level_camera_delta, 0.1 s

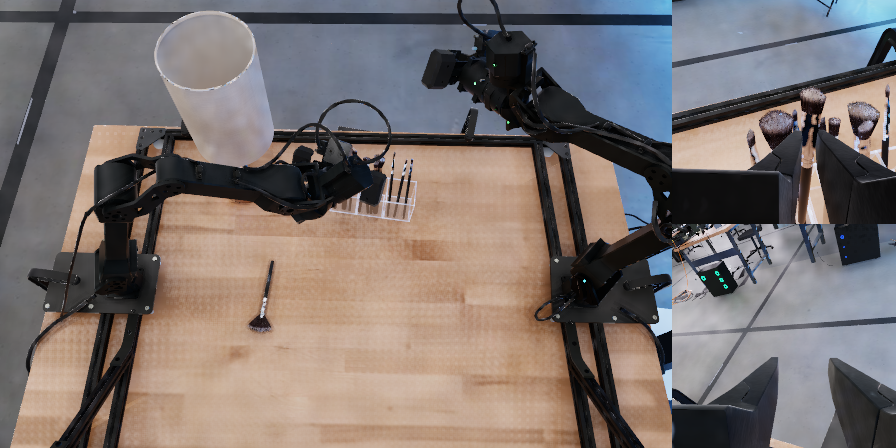R 206 724 682, -44 32 84, 87 38 31, 25. L 35 870 541, 37 53 76, 91 -6 -40, 7. Camera 1025, 1 91 42, 100 -1 0

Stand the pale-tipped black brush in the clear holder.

R500500500500500500501 L500512497500500499493
